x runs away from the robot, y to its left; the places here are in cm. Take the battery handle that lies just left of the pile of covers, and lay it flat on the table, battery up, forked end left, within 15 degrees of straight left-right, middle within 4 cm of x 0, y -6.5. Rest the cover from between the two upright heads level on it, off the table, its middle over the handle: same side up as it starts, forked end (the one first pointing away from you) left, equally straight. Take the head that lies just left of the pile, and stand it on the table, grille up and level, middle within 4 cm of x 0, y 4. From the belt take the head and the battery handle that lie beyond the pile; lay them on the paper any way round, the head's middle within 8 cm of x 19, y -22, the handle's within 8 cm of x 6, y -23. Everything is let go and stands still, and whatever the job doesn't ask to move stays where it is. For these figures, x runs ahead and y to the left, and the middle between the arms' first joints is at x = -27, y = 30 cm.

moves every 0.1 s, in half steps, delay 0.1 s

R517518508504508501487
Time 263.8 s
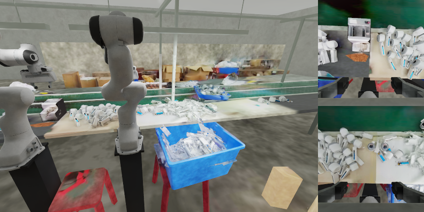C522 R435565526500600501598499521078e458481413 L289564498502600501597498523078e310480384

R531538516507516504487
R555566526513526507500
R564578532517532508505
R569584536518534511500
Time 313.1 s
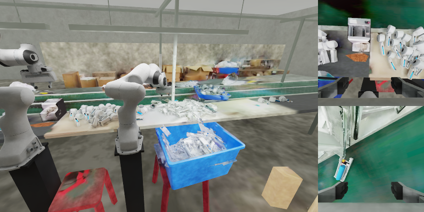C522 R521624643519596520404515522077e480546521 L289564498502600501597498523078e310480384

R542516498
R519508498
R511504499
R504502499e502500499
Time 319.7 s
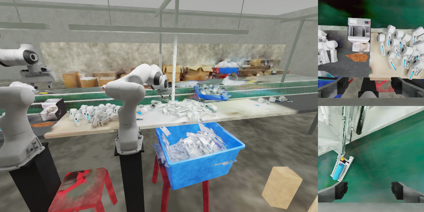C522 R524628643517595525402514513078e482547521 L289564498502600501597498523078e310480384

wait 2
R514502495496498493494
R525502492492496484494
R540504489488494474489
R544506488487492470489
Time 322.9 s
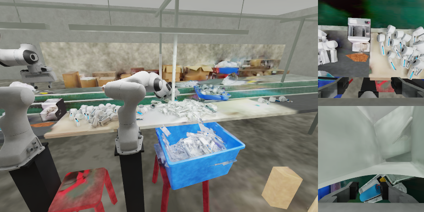C522 R550637635558581512419558494037e482564520 L289564498502600501597498523078e310480384

R493510504
R488508505
R484508504
R478508505
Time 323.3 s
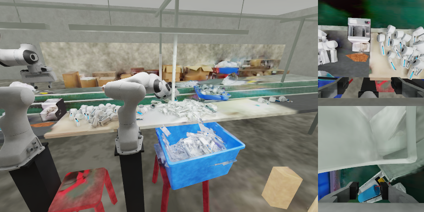C522 R548637636558581512419559493037e481567520 L289564498502600501597498523078e310480384

R474510504
R470510505
R470510505
R468512503500500502500
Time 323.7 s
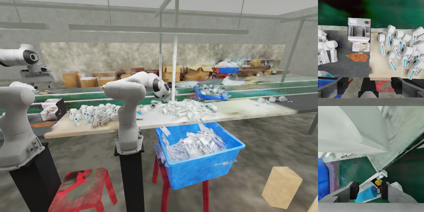C522 R545637637558581512419559494036e479565521 L289564498502600501597498523078e310480384

R467512502501502504500
R463512501502500507500
R462512503502500507500
R465510502502500507500
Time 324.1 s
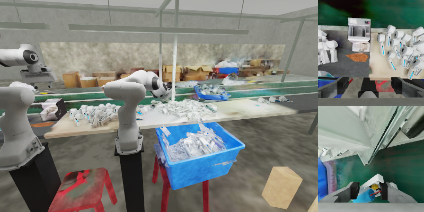C522 R539638638556582512418557494035e477562522 L289564498502600501597498523078e310480384

R465510502501500506500
R462512503502502507500
R464510504502504507500
R464508505502502507500
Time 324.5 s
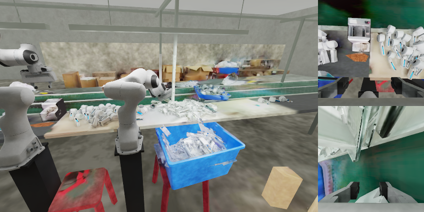C522 R532638639553584513416554496035e475558523 L289564498502600501597498523078e310480384

R462508503502502507500
R462506503504504507500
R466502504505504505500
R474490504
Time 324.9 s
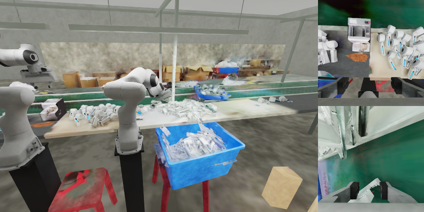C522 R525639640550586514414550499036e473555524 L289564498502600501597498523078e310480384

R481478503501502502500
R491466502506506508500
R494468501507510512500
R493482502512514517500
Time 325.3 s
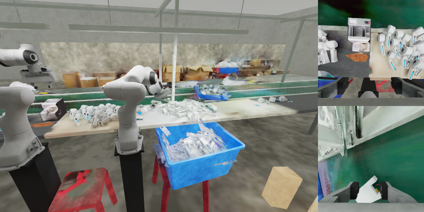C522 R521634641547587515412547504036e472551524 L289564498502600501597498523078e310480384

R492492506516520520500
R490498506517522525540
R492496506517522525540
R492494506517522525527
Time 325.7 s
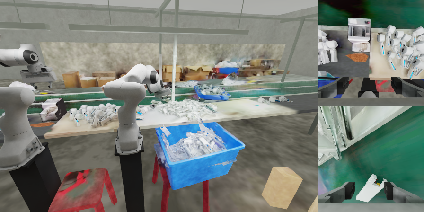C522 R520632642536592519408531522061e474548523 L289564498502600501597498523078e310480384

R490496506515522524505
R488498507514522526500
R490494508514522526500
R494496507509518521500
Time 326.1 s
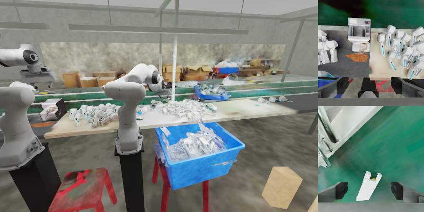C522 R518631644522595524409511541076e477547522 L289564498502600501597498523078e310480384

R495496505506514516500
R495498503504506509500
hold
hold
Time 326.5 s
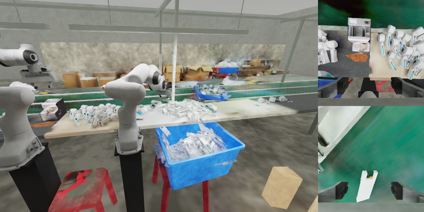C522 R517630644515595526412501548076e479547522 L289564498502600501597498523078e310480384

hold
hold
hold
hold
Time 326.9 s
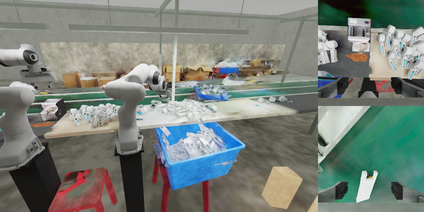C522 R517630644515595527412500548076e479547522 L289564498502600501597498523078e310480384

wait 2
R503502505504506493494
R508504510508510485494
R513510515512514476489
R514512520513518472491
R518516521513518472494
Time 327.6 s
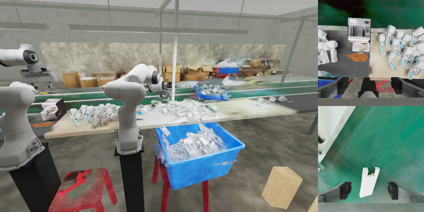C522 R519631646525592530415505553064e477548522 L289564498502600501597498523078e310480384

R514520520513516474506
R511524513508510483500
R508522508504504493500
R507516506
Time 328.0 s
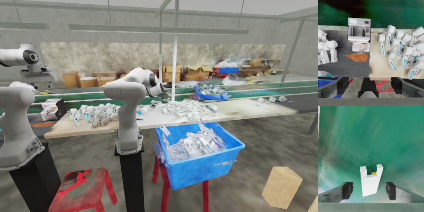C522 R522636649543584534423514563057e472557524 L289564498502600501597498523078e310480384

R505510505
R499512504500500498500
R499512504
R501512504
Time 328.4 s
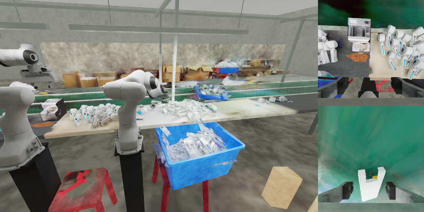C522 R523638649543584534424514563057e473562524 L289564498502600501597498523078e310480384

R501514504
R500508502
R500502502500500500494
R498500500500500502494
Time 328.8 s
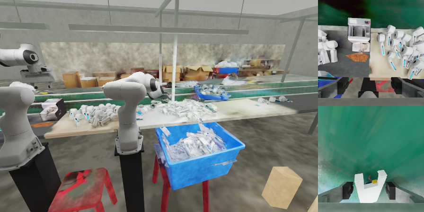C522 R523641650544583534424515563054e473566523 L289564498502600501597498523078e310480384

R498500501500500500489
R498500501500500500489
R498500501500500500489
R500500502500500500489
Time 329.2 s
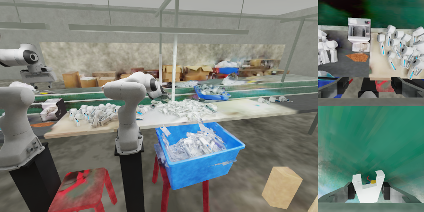C522 R523641650544583534424515563042e473566523 L289564498502600501597498523078e310480384

R500500502500500500494
R500500500500500500494
R500500500500500500494
R500500500500500500504
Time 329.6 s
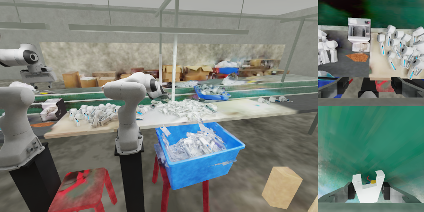C522 R523641650544583534424515563042e473565523 L289564498502600501597498523078e310480384

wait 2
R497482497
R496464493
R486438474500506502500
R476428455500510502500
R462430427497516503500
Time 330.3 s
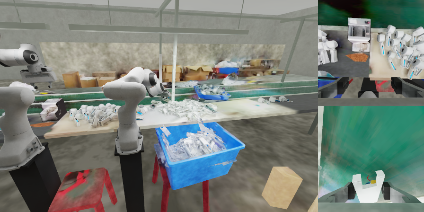C522 R521632647544584533425514565042e470551524 L289564498502600501597498523078e310480384

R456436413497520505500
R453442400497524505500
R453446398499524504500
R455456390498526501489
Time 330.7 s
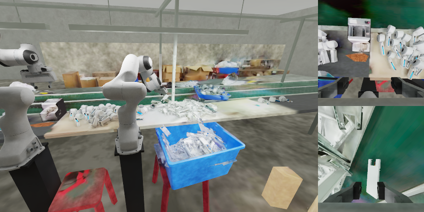C522 R513618630545586524436512576031e461522519 L289564498502600501597498523078e310480384

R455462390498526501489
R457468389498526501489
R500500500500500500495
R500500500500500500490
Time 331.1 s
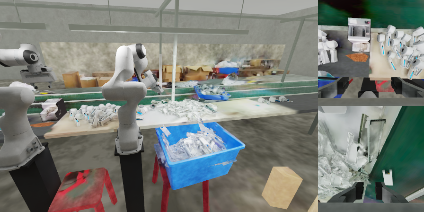C522 R505610611547587515449513585010e452505509 L289564498502600501597498523078e310480384

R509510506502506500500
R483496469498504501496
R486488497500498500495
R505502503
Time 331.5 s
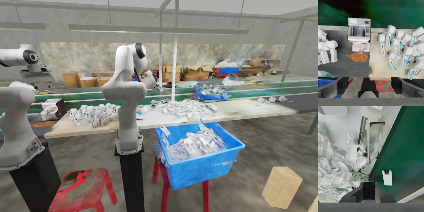C522 R505610611547587515450512586000e452504509 L289564498502600501597498523078e310480384

R501508502
R495502503
hold
hold
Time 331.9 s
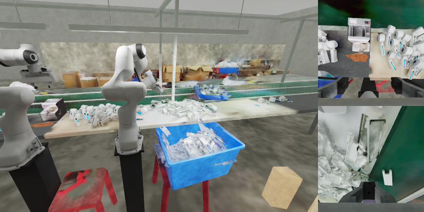C522 R505611611547587515450512586000e452505510 L289564498502600501597498523078e310480384

hold
hold
R495512521499496504540
R490526541499492506540
R498544574498488510540
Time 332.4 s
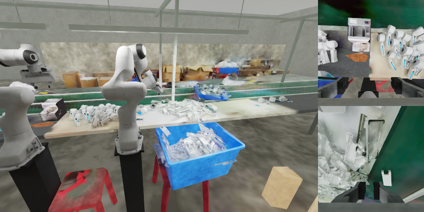C522 R505612613546587516448512584024e453507511 L289564498502600501597498523078e310480384

R511554589497486512531
R533552599497484514518
R548546596497484514506
R552538583499486514500
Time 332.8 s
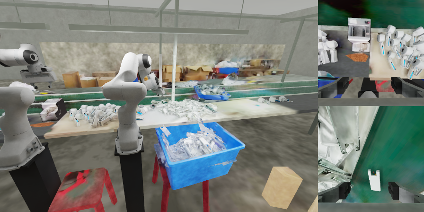C522 R509622630537591518438509578066e462523519 L289564498502600501597498523078e310480384

R548532574499486512500
R537522552498490508500
R526514537499492506500
R511506521499494504500
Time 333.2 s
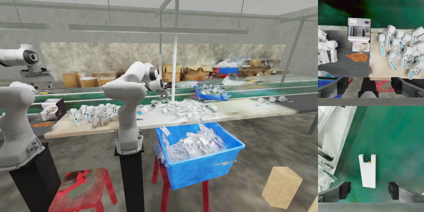C522 R519628642529593520432506573066e472543523 L289564498502600501597498523078e310480384

R507504512
R501504504
R497502503
R496502501
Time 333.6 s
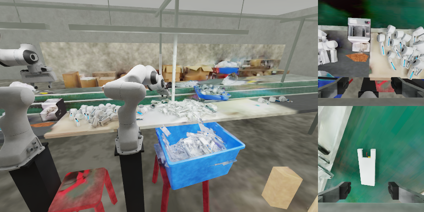C522 R520629645528594520431505572066e474550523 L289564498502600501597498523078e310480384

hold
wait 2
R500512500
R504524499
R508534500502500499500
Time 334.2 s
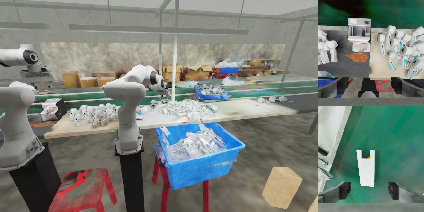C522 R520630644528594520430505572066e474551523 L289564498502600501597498523078e310480384

R510534502
R506524501
R504518501
R504514501
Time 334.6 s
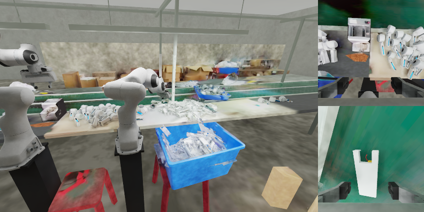C522 R521637644528594521430505572066e475556523 L289564498502600501597498523078e310480384

R504516501
R504516501
R502508500
R502506500
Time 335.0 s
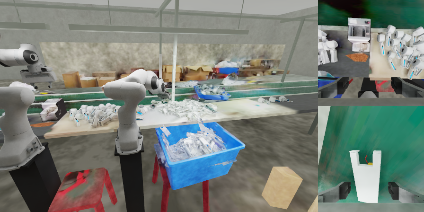C522 R522640644528594521430505572066e475560523 L289564498502600501597498523078e310480384

R502510500
R502512500
R502508500502500499494
R501498502500500500494
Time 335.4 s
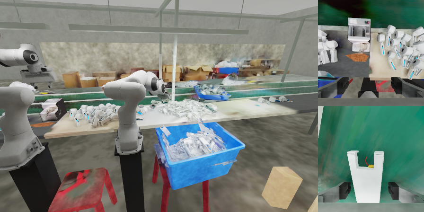C522 R522642644528593521430505572062e475563523 L289564498502600501597498523078e310480384

R500498500500500500488
R500498500500500500488
R500502500502500500488
R498502500500500500488
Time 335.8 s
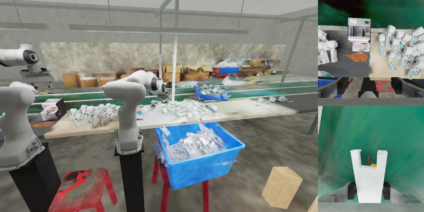C522 R523641644528593522430504572042e475563523 L289564498502600501597498523078e310480384

R500498500500500500494
R500498500500500500494
R500498500500500500494
R500500500500500500504
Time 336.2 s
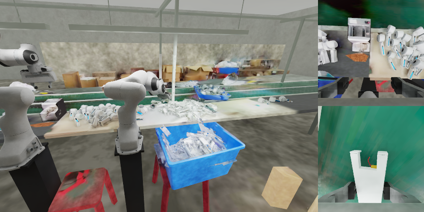C522 R522641644528593522430504572042e475561523 L289564498502600501597498523078e310480384

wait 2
R495484503
R491470504
R480442499500504500500
R471428493498508501500
R460418470498514501500
